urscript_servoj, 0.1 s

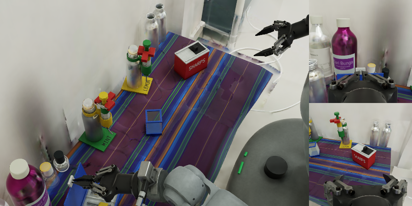R joints -112 79 73 137 16 -35 -42, 292 -329 165, 78 23 -59, 26 -96 -2, 97. L joints 72 -68 -24 -109 -28 18 -29, 548 331 128, 92 25 -30, 26 -97 0, 5. Camera 141 676 1068, 29 -55 -78, -89 -46 0
servoj([-1.9503, 1.3780, 1.2775, 2.3935, 0.2811, -0.6147, -0.7400]) # right
rq_move(0) # right
servoj([1.2618, -1.1889, -0.4241, -1.9033, -0.4873, 0.3220, -0.5054]) # left
rq_move(242) # left

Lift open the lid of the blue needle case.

servoj([1.2655, -1.1959, -0.4291, -1.9054, -0.4813, 0.3272, -0.5022]) # left
